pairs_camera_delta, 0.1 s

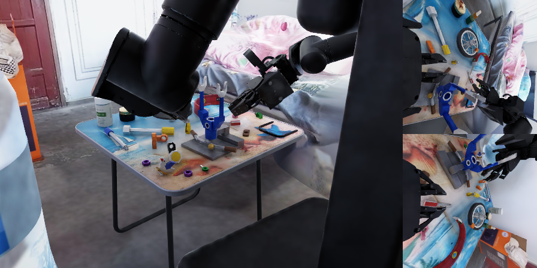R 108 -80 1177, -78 61 17, -14 -42 90, 30. L -62 -53 1035, 37 31 88, 90 14 -42, 26. Camera 461, 0 -92 -40

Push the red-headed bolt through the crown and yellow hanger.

R: position x=+10 y=+6 z=+4 rotation rx=-0.6 ry=+1.4 rz=+1.7 grip=+1 | L: position x=+0 y=-1 z=+14 rotation rx=+0.9 ry=+3.0 rz=+1.4 grip=-1
